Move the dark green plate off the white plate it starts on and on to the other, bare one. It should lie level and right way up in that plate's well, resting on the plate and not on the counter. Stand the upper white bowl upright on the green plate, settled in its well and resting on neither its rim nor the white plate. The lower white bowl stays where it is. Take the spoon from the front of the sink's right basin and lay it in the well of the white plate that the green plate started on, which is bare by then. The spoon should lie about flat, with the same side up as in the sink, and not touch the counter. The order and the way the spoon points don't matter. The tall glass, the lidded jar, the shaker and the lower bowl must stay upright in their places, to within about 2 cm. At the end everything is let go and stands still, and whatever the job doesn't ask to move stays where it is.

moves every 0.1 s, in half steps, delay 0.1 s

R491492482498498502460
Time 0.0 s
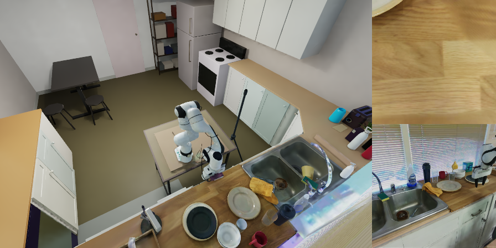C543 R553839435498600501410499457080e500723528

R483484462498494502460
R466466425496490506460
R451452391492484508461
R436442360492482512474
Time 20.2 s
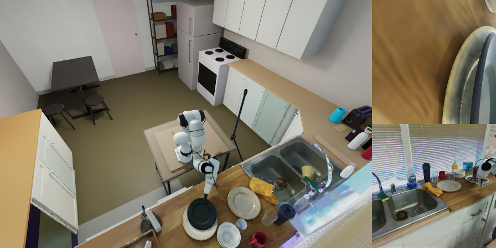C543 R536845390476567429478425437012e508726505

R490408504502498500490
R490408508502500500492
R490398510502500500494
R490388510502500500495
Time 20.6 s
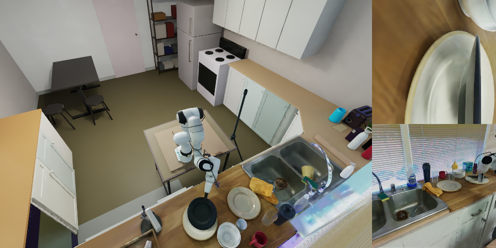C543 R535835388476567430477426437006e506724511

R488356508498498502495
R488328506
R504326512494498502495
R519334519494500504495
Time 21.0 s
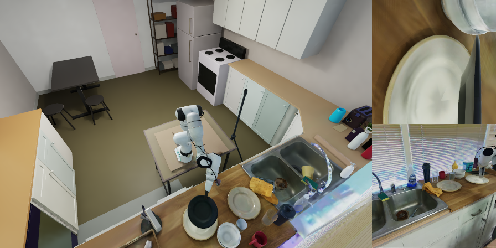C543 R535821386477569432477428435006e503723518

R551362535494492504495
R581388546496484504495
R616418557498478504495
R638438564500474504495
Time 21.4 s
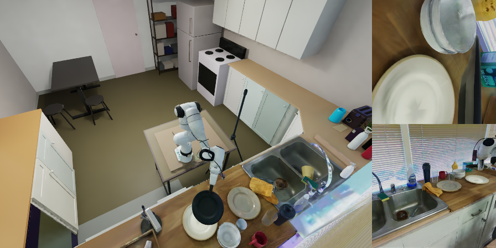C543 R545805388481567429480426436006e501723526

R652450568500472504495
R656456567500472504495
R656460563500474504495
R658466557500474504495
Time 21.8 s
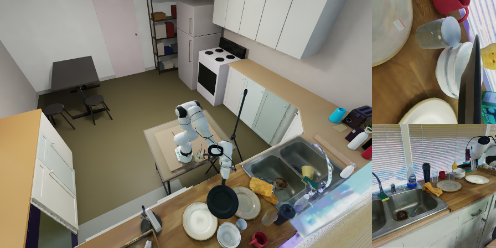C543 R569801398492567426490426434006e502723527

R658468551500474504495
R657470547500474504495
R641478542500476504495
R629484536500478504495
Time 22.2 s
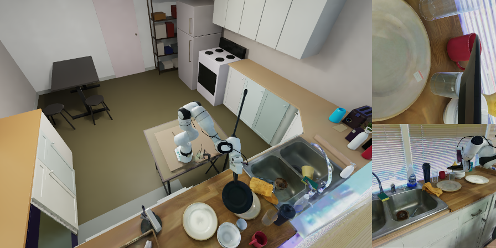C543 R594801406503567426501426433006e506723524

R601498527500484504495
R581508518498488504495
R554530504496494504495
R536546497494498504495
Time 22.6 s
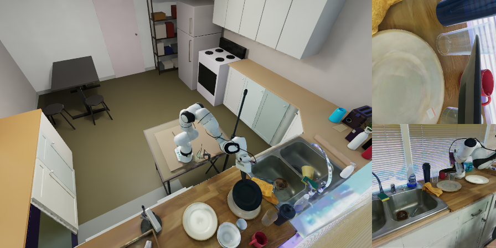C543 R610806411510569428508427432006e512724517

R520554491494500502495
R512552490
R508532490
R506510492494500500495
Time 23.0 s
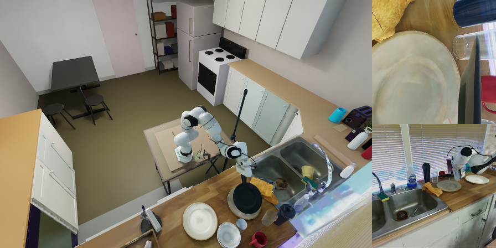C543 R613820411509569429509428431006e517726510

R504484492492500500495
R504466492492500498495
R502456494490500498495
R500454494490500498495
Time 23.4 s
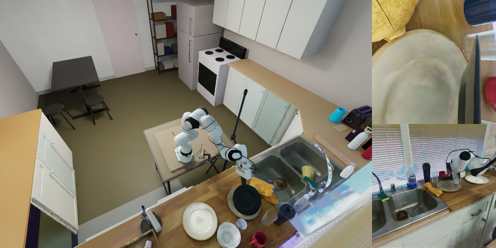C543 R614825410509570429509429431006e519728506

R500456496492500500495
R498458496492500500495
R496462498492500500495
R492470500494500502495
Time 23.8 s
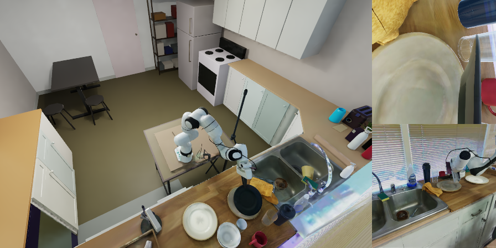C543 R615823409510569428508427432006e519728506

R490480504
R490490504
R490500506
R492506508
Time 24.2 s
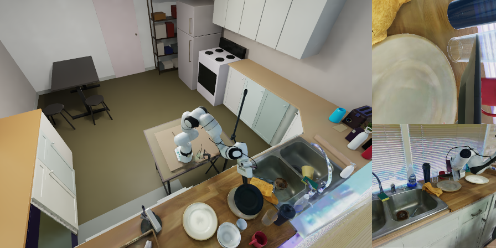C543 R615819409510567426508426434006e518727508

R492508506
R494506504
R496502500
hold
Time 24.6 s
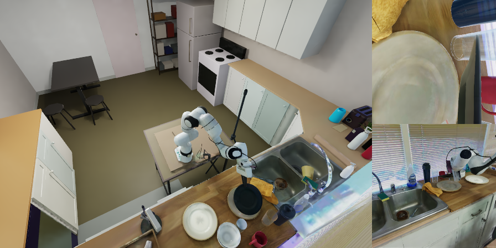C543 R614820410509567426509426434006e518727508

hold
hold
hold
hold
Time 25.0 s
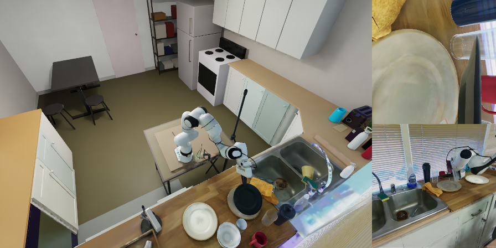C543 R613819409509567426509426434006e518727509

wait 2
R502522500
R502542500
R504564500
R506580498
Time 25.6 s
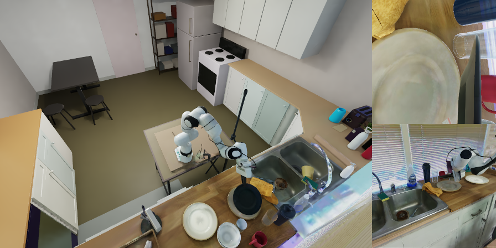C543 R613821410509568427510426433006e518727508

R510586502
R512586506
R512578512500500496508
R512570514
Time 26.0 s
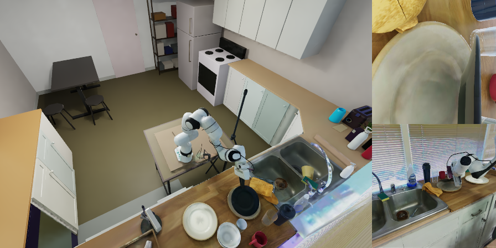C543 R612831412508568427510426433006e520728505

R508570516
R507580518
R507586518
R506590516
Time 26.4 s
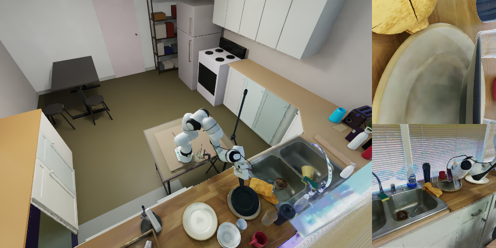C543 R612835413509566425510425435007e522729504

R506588514
R504588512506500498500
R504580508506500498500
R502572506508500498500
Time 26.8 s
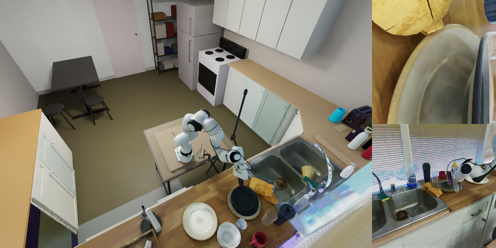C543 R613840415509565424510424436009e523730502

R502566504508500498500
R502562502508500498500
R502562502508502498514
R502562502508502498513
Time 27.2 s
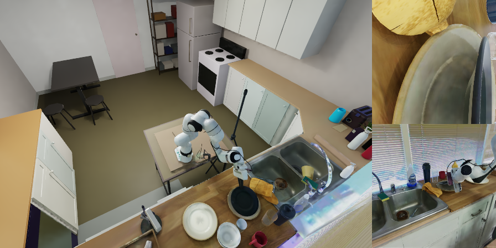C543 R613841415509565424510424436012e524730501

R504556502508502496507
R508536500506500496500
R512514496
R512494492
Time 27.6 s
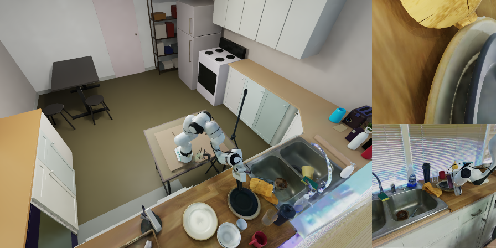C543 R612849416508568427509426433022e526732498

R508492494
R506492496
R504492496
R502494496
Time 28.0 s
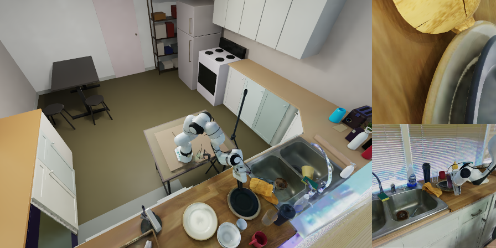C543 R613849416509568427509426433022e526733498

R500496498
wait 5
R498496514
R497492528
R493486540
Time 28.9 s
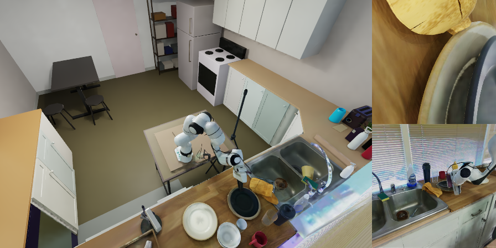C543 R613848415510567427509426433022e526733498

R489482548
R482468555
R476456557
R467442551
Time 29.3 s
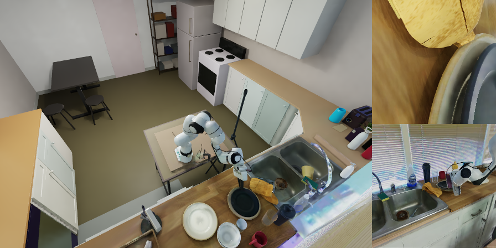C543 R615847420512568427509426433022e525732500

R463434543
R446436514506502508512
R434442488516502510512
R414448446526500509506
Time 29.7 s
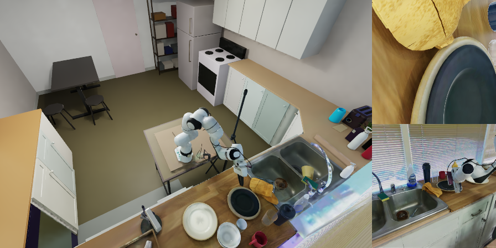C543 R613838422511567427508426433030e521728506

R399452411534500507500
R393460387536500507500
R396466375536500507500
R408474371532498505500
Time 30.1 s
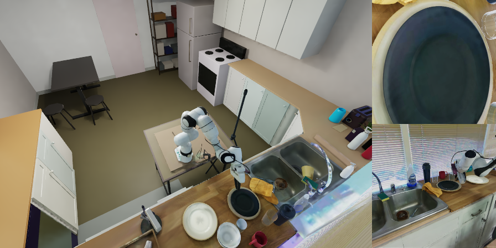C543 R599829407508579439510438422033e515726508

R422484370528498503500
R432498364528498503500
R438510358530498503500
R442518360530498505500
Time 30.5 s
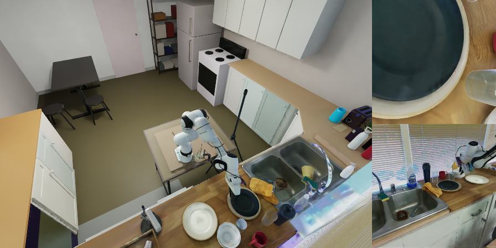C543 R584823385506586449510448415033e513728502

R448520361530496505500
R460520379528496503500
R471520395526496501500
R486522420524496501500
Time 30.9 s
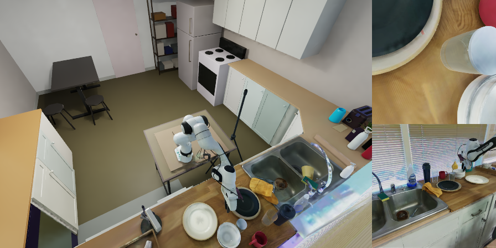C543 R572822364504591458511458410033e515733490

R494526442522496499500
R509532470520496499500
R516538492518496497500
R520534505516496498500
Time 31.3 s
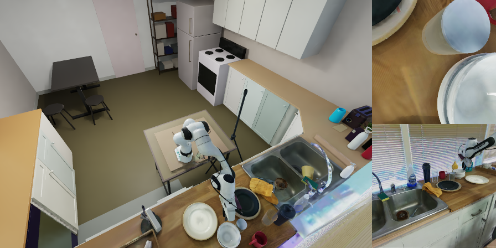C543 R567824353502593464511464407033e516738481

R522526513514496498500
R520518515512494498500
R521514517512494498500
R521514517512494498500
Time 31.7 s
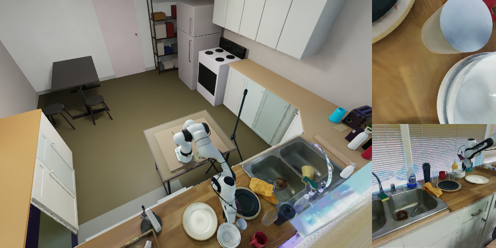C543 R567826352502594465511465407033e516739479

R521516519512496498500
R518514513508496498500
R514510508506498498500
R508508504
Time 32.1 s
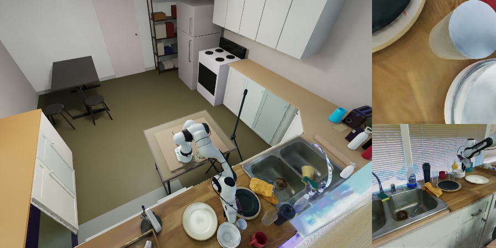C543 R569827354503595469512469406033e517740478

hold
hold
hold
R496498500
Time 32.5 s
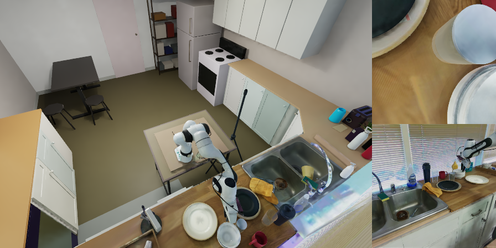C543 R570828354504595470512470405033e517740478

R496498500
R496498500
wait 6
R500514498
R500528492
R502544488
R501556482
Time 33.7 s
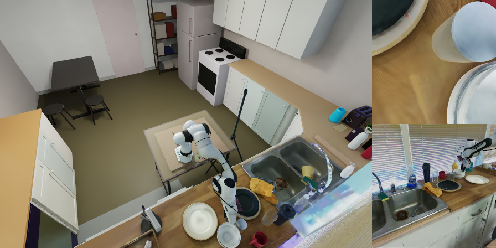C543 R570829354504596471512470405033e517741477

R505558478
R507556474
R507546474494498498500
R507536476494498500500
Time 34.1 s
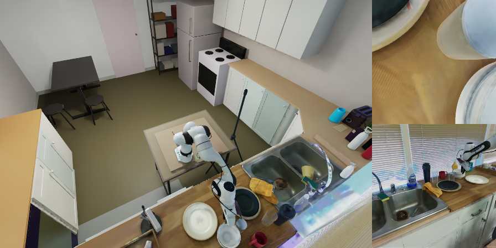C543 R569837353504596472512472405033e518743474

R507522480494498500500
R508512484494498500500
R506504484494498500500
R506502486494498500500
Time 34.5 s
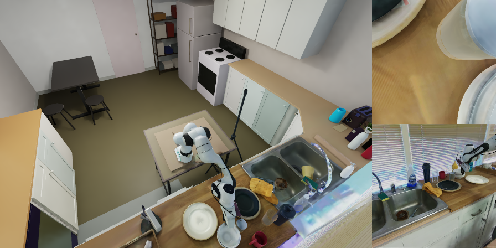C543 R570840352504596472512472405033e518745473

R504502488
R504504488
R504506490496500502466
R502506492496500502466
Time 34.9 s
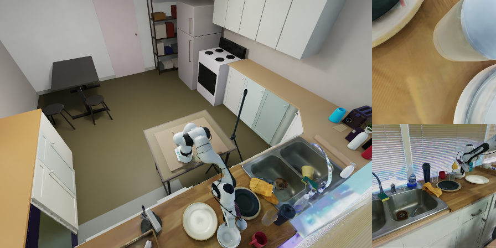C543 R570840351505595471512470405026e518745472

R500504494498500502482
R498504498500502502493
R496504498500502502493
R496504498500502500493
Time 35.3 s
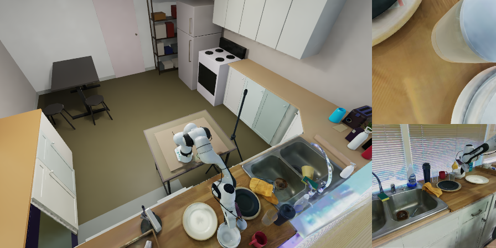C543 R571840350505595470514469406008e519745472

R496504500
R496504500
R496504500
R496504500
R496504500
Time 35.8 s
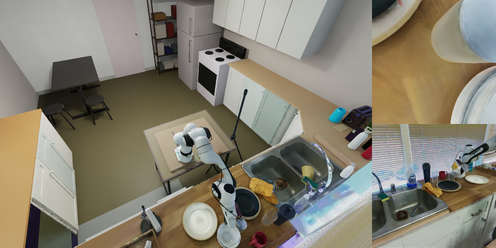C543 R571840350504595469513469406008e519745472

R496504500
R496504500
R496504500
R496482500
R496462500
R494436500
R492410502
R492378508
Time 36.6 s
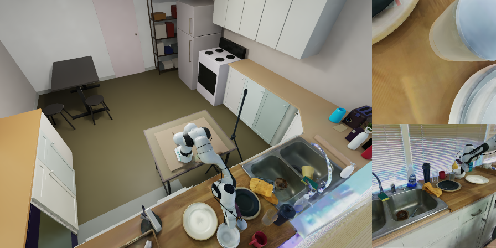C543 R570839350504595470512469406008e518745472

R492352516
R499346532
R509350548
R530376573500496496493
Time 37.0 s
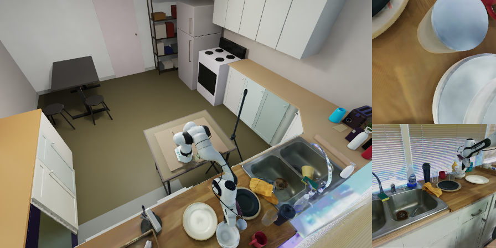C543 R567824349502595469511469406004e517742476

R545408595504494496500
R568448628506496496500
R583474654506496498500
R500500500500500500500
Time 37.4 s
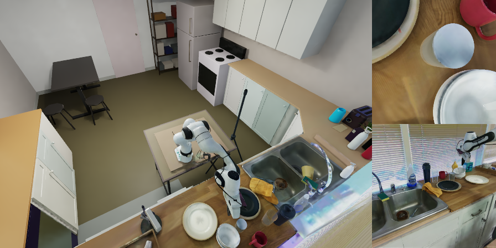C543 R574811357503595467511467406000e516737482

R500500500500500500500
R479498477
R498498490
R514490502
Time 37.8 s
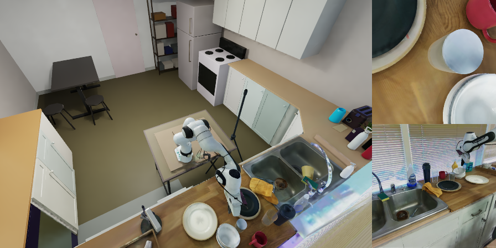C543 R574813359502595468509468406000e517736484

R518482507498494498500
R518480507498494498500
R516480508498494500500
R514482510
